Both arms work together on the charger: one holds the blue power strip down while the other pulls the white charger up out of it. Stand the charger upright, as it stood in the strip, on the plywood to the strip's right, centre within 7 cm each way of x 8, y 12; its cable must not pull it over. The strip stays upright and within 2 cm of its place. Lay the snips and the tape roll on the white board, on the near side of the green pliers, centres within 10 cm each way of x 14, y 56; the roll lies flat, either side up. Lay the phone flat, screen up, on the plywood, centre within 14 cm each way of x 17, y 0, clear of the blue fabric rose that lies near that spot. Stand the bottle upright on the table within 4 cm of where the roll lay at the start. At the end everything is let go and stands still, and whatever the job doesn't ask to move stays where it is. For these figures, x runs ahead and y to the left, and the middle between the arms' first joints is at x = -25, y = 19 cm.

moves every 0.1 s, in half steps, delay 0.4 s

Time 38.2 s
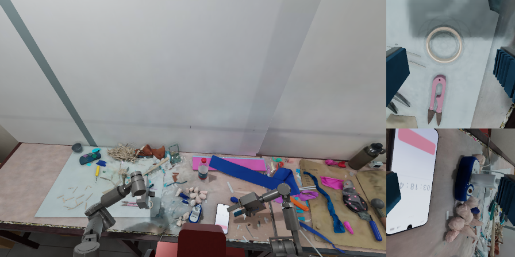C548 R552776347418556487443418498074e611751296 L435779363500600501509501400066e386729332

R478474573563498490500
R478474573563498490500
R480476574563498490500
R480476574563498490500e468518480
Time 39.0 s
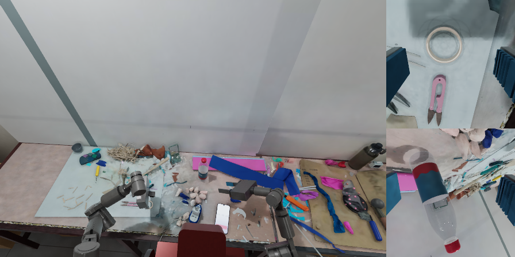C548 R542764382427552545436472429074e605755292 L435779363500600501509501400066e386729332

R468508536511500498500
R476508520
R489504509
hold
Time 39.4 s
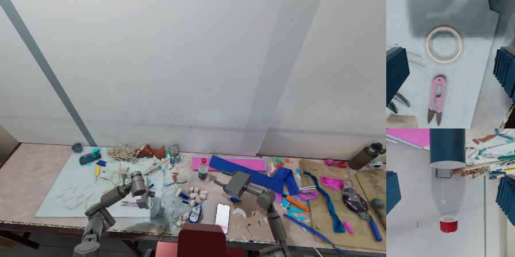C548 R535762395429537560435500424074e599757291 L435779363500600501509501400066e386729332

hold
hold
R491504509
R481510516
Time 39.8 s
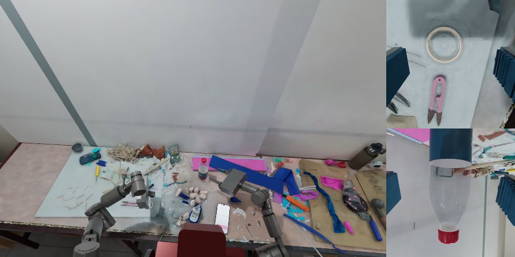C548 R532764398429537560436500423074e596756293 L435779363500600501509501400066e386729332

R464516531
R450522540
R450520540
R455520537
R461516531
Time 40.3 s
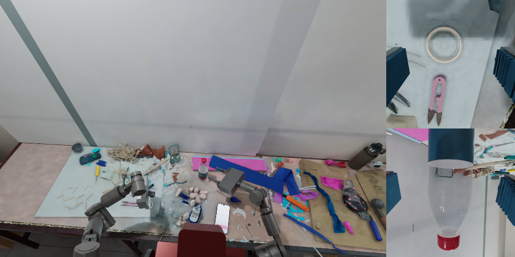C548 R528766402429537560436500423074e593754295 L435779363500600501509501400066e386729332

R466512527e493478527
R476508520e502482521
R486506512
R494502505502500501494
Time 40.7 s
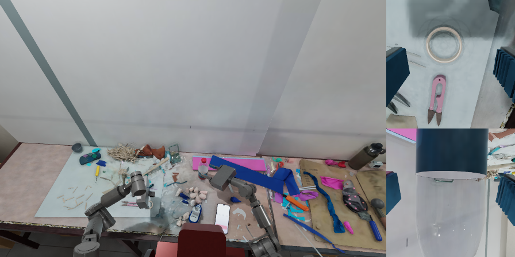C548 R519771410429537560436500423074e587750302 L435779363500600501509501400066e386729332

R497498500502500501494
R500500500500500500488
R500500500500500500488
R500500500500500500488
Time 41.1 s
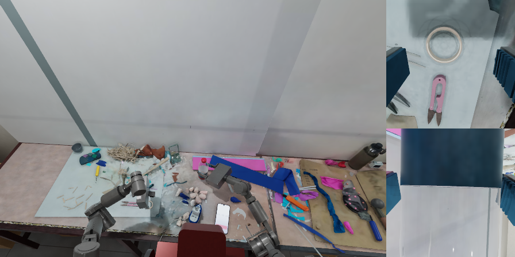C548 R515772413429537560436500423073e586747305 L435779363500600501509501400066e386729332

R500500500500500500488
R500500500500500500488
R500500500500500500488
R500500500500500500488
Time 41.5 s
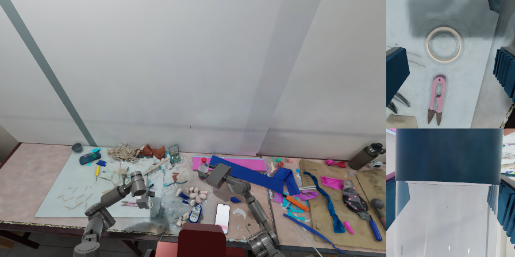C548 R515772413429537560436501423060e586747305 L435779363500600501509501400066e386729332

R500500500500500500494
R500500500500500500494
R500500500500500500494
R500500500500500500504
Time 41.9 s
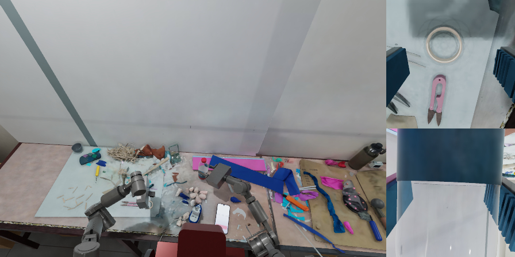C548 R515772413429537560436501423056e586747305 L435779363500600501509501400066e386729332

hold
hold
R500488500
R500476500
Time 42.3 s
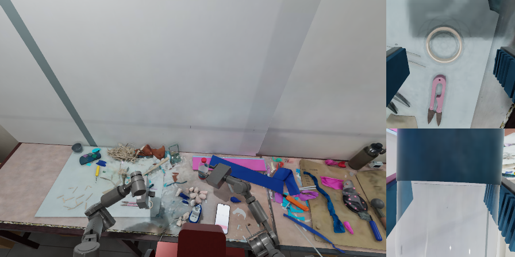C548 R515772413429537560436501423056e586747305 L435779363500600501509501400066e386729332

R510456497
R515438496
R555458485501504498500
R593480472e569526468
R613494467500506500500e579526460
R620498465500508500500
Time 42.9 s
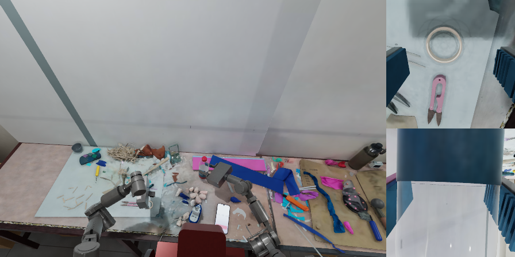C548 R516764412429538559436500423056e590748304 L435779363500600501509501400066e386729332

R621500463500508500500
R620498465500506500500
R620498465500506500500
R619496463500506500500
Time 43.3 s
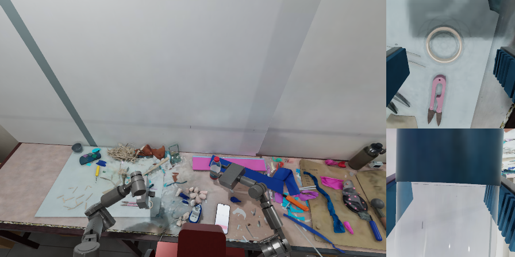C548 R535761406431538562433501425056e601751299 L435779363500600501509501400066e386729332

R619498463500506500500e548504456
R620496465500508500500e544502455
R619496463499508502500
R619496463500506500500
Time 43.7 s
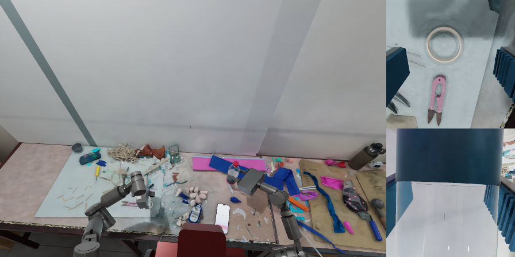C548 R561761398434538565430500429056e616754288 L435779363500600501509501400066e386729332

R619496463500506500500
R619496463500506500500
R583516475
R549534486500504500500
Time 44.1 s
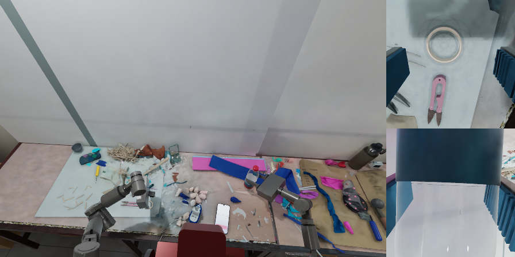C548 R587760390437538568426500432056e627754279 L435779363500600501509501400066e386729332

R520530492
R504524498
R500512500
hold
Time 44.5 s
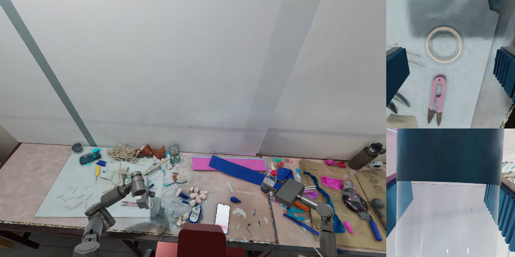C548 R609764383440538570424500435056e634751272 L435779363500600501509501400066e386729332

hold
hold
R499510502
R499524502
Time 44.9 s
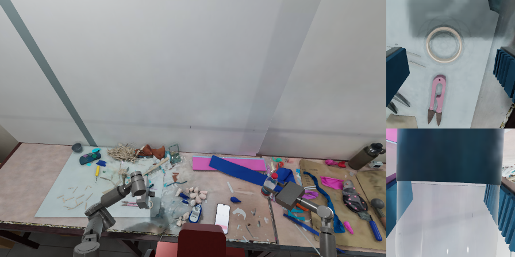C548 R610767383441538571424500436056e634752270 L435779363500600501509501400066e386729332

R500524500
R500518500
R500508500502500501520
R500500500502500501520
R500500500499500502506
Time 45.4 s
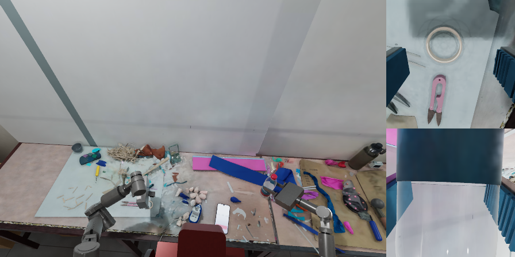C548 R610770383441538571424500436056e633753270 L435779363500600501509501400066e386729332

hold
hold
hold
hold
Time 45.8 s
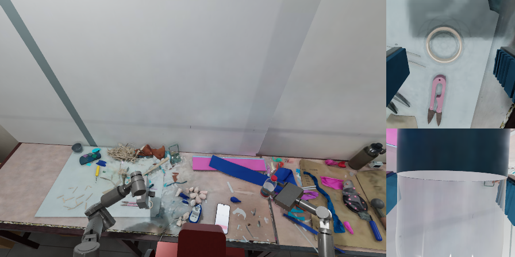C548 R610771383440537571423501436074e632753270 L435779363500600501509501400066e386729332

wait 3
R507496490 L513498492499508494493
R515492482 L524494483499516487493
R531482466 L549490466499530477485
R543474449 L568488452499542467485
R540472443 L577486446499546463485
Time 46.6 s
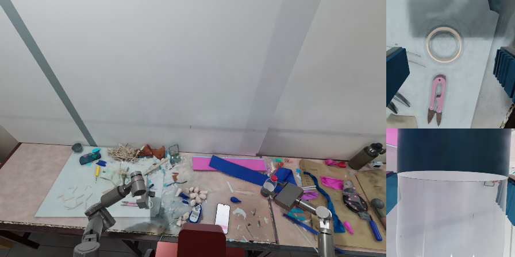C548 R611770383440536571423501436074e633753269 L436779363501600501506501400062e386730331

R536472442498498499500 L581486444500548461485
R488484450498494496494 L582488450505552465485
R443494460496490495494 L581490454509552470485
R409502466496488495488 L581494464519552477485
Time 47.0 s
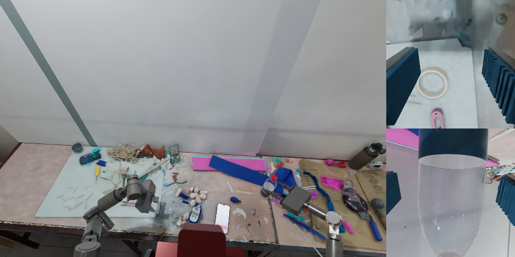C548 R618765373440536571423501436074e637751263 L450776353524597496477502403041e385733329

R393506469496486495488 L582498474529554483485
R386508467495486494488 L582502484538554488488
R387506470495486494491 L582504491546554491491
R387506470496484495500 L581506496548552494494
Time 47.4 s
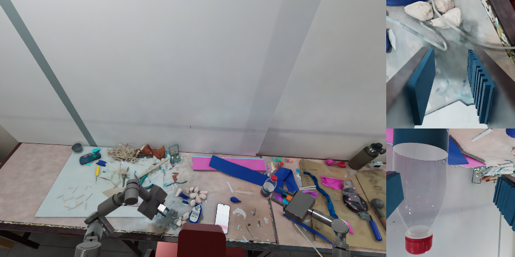C548 R611763364437539567427501432067e638751256 L465774345541591490446516417022e386737326

R387506470497486493500 L581508496549552496500
R387506470496486492500 L563518498535536495500e557540474
R387506470495484494500 L544528504518518498500e550550460
R387504470496484495500 L525526503507506500500
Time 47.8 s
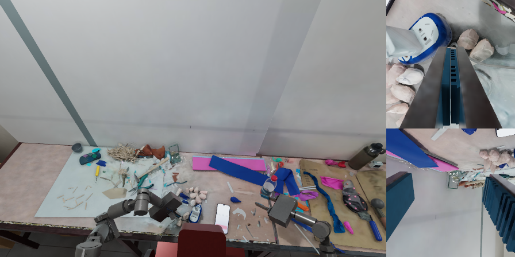C548 R583764356432545557436501423053e633754254 L486775341547588501418543462000e397742326

R387504470496486495500e445524533 L513516502
R386504471496486495500e438524537 L506508502e523524474
R384504470496484495500 Le527528468
R391508475497486493500
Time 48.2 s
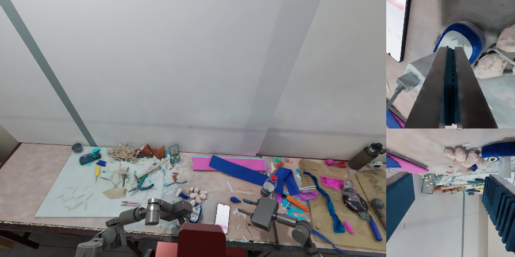C548 R562766350428550549444501417053e627757258 L495779342549587508414550486000e406747323

R395510480497488493500
R410520496497492498500 Le519516479
R427528510e440508509 Le526520474
R453524511e456506501
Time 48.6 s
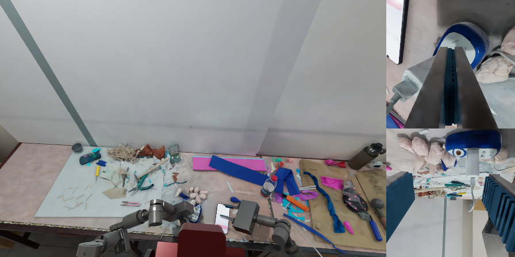C548 R537767344426555539454501411053e615761265 L497781342549587508414549486000e410751319

R471516509
R488508506
Le517512483
Le516510484
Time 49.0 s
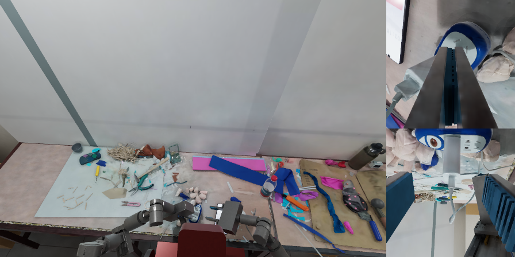C548 R518772343425557535458500409053e602763270 L497781342549587509414550486000e413753316

hold
hold
hold
R492508504501498498490 L502506501
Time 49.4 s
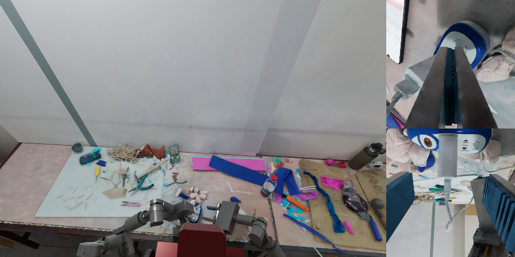C548 R517774344425557535458500409053e600763270 L497781342549587508414549486000e414754315

R484514508501496498490 L505512503
R472522515500496500493 L511526505500496500500
R462530522500494500495 L515536506e521522463
R462530520 L514536505500496500500e525522461
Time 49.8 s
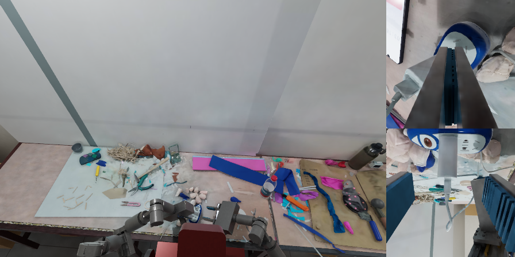C548 R516774344425557535458500409050e600763271 L497781342549587508414550486000e415755314

R466526517 L512532504
R471522514 L506526502
R473518510 L502518501
R481512506 L500512500e512510479
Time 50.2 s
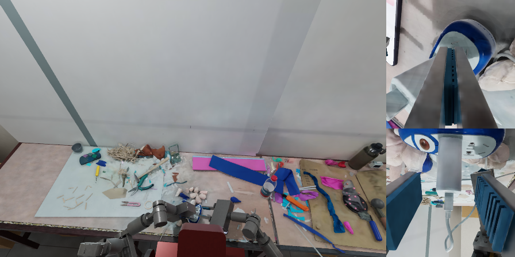C548 R510779348425557532461501408041e597763273 L499787343549587510415550485000e416757310

R489508505 L500508500e515510479
R496504502500500500490
R497500500500500500490
R500500500500500500480
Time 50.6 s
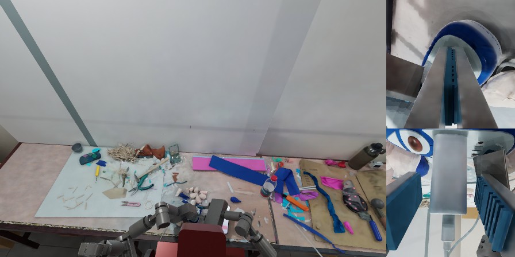C548 R504784351424557532461500408041e593763275 L501791344549587510415550484000e417759307

R500502500500500500480
R500502500500500500484
R500500500500500500490
R500500500500500500490
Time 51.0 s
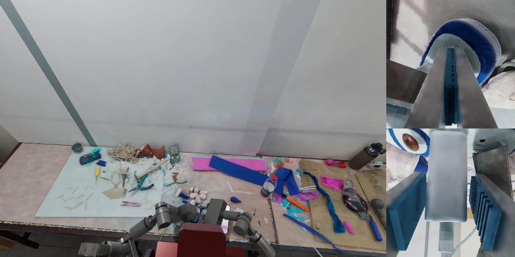C548 R503785352424557532461501408028e592763275 L501792344549586510415550484000e419760305

R500500500500500500490
hold
hold
hold
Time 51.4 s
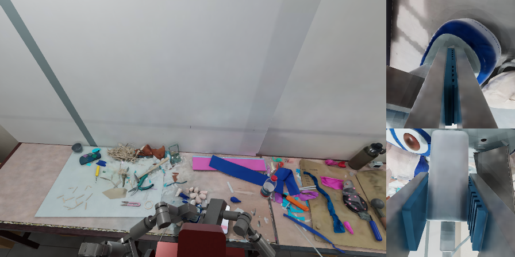C548 R503785352424557532461501408024e592763275 L501792344549586510415550484000e419760305

R500494500
R500488500
R500486500
R500484500
R498480499
R500480500
R499488502e509496511
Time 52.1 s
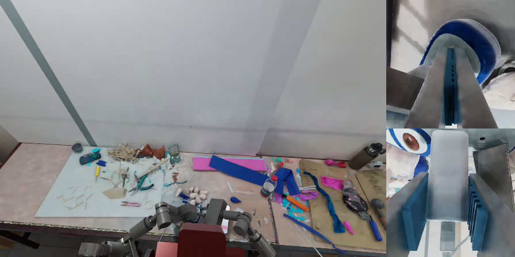C548 R503784351425558532461500408024e592762276 L501792344550586510415551484000e419760305

Re509498509
hold
hold
hold
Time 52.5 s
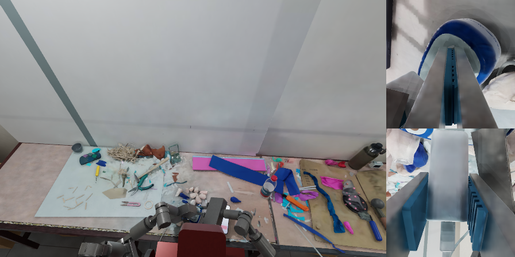C548 R503779351424557532462501408024e592762277 L501792344550586510415551484000e419760305

hold
hold
R507498497 L500492497
R515498493 L496484495
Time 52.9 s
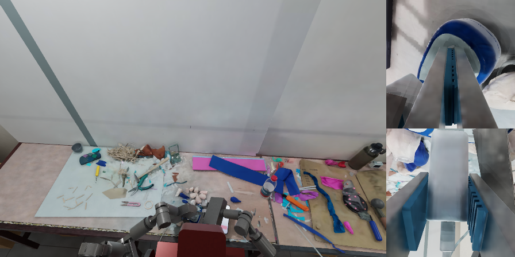C548 R503779351424557532462501408024e593762278 L501792344550586510415551484000e419760305

R531500487 L492466490
R544500482 L492450484500504500500
R556506476 L487438476499520504500
R563512473 L482430470500534507500
R547530482 L480430469500538507500
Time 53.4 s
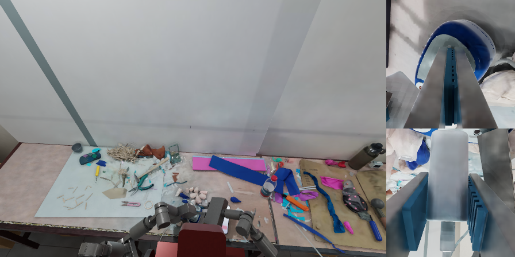C548 R505778351424557532462501408024e595762277 L499790343548587510415549483000e420759306

R527546490 L482432470501538508500
R511548495 L488450479501528506500
R503548500 L492470487500518503500
R500536500 L497486493500508500500
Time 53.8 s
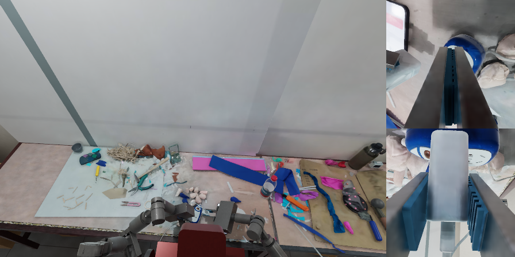C548 R518782346425557532461501408024e603763270 L495775336544590499410544502000e423753315

R500524500 L502494501e485490514
R498514499 L502498501e484492513
R500506500e491502496
R500502500500500500526 L503498500500500500540
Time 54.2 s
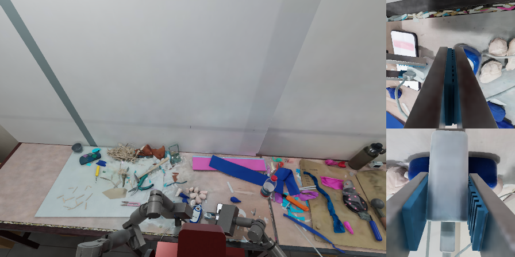C548 R519791345425557532461501408024e605763265 L493768333541591493410541515000e425748321

R500500500499500502526 L503498500500500500540
R501500498500500500509 L500500500501500498520
hold
hold
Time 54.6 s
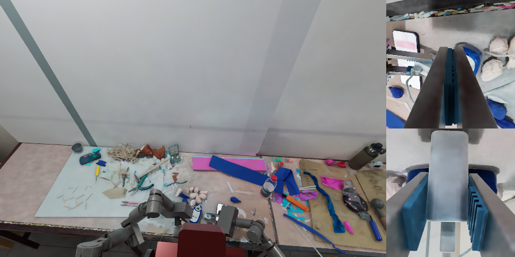C548 R519793345424557532461501408040e605764264 L493767333541591493411542516021e424747323

hold
hold
hold
hold
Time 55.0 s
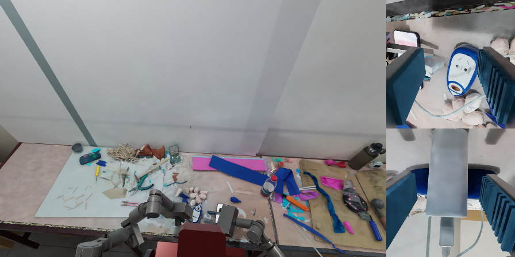C548 R519793345424557532461501408049e605764264 L493767333542591493411542516040e424747323

hold
R508494496
R516488494
R535476485
R551464480
R555462477
R554462479
R540472484
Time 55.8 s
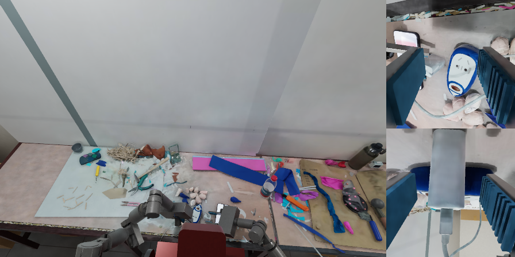C548 R523790343424557532462501408049e608763263 L493767333542591493411542516040e424747323

R525484488
R511492495
hold
hold
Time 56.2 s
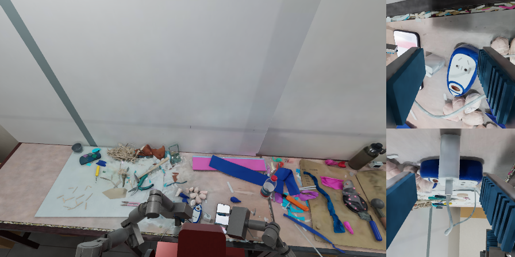C548 R534782339424557533461502408049e615762260 L493767333542591493411542516040e424747323

hold
hold
hold
hold
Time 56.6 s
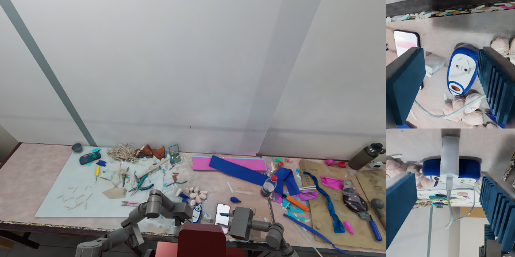C548 R535781338424557532461501408049e617761259 L493767333542591493411542516040e424747323

hold
hold
hold
hold
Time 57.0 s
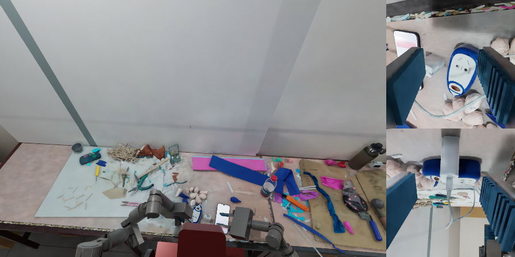C548 R535781338424557532461501408049e617761259 L493767333542591493411542516040e424747323

hold
hold
hold
hold
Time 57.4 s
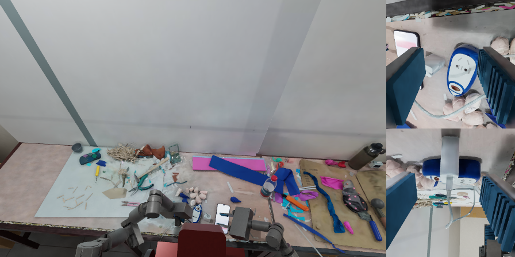C548 R535781338424557532461501408049e617761259 L493767333542591493411542516040e424747323

done
